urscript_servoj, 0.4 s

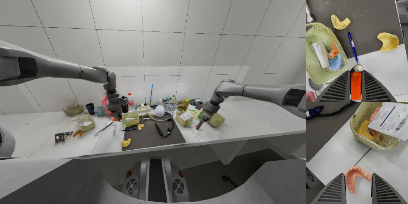R joints 0 -64 -93 -87 33 -57 56, 303 -366 74, 11 14 -98, 77 -64 0, 59. L joints -30 52 128 -94 -24 26 -65, 305 292 146, 7 -1 -100, -99 12 -7, 24. Base. Camera -244 24 591, 88 0 -47, 0 -100 1
servoj([-0.0080, -1.1172, -1.6257, -1.5196, 0.5692, -1.0009, 0.9711]) # right
rq_move(130) # right
servoj([-0.5299, 0.9121, 2.2303, -1.6447, -0.4160, 0.4614, -1.1359]) # left
rq_move(205) # left
set_base([0.000, 0.000, 0.0000])

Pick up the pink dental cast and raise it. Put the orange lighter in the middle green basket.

servoj([-0.0054, -1.1173, -1.6247, -1.5204, 0.5692, -1.0062, 0.9709]) # right
rq_move(215) # right
servoj([-0.3502, 0.5748, 2.0548, -1.2553, -0.6955, 0.8674, -1.0017]) # left
rq_move(255) # left
set_base([0.000, 0.000, -0.0002])
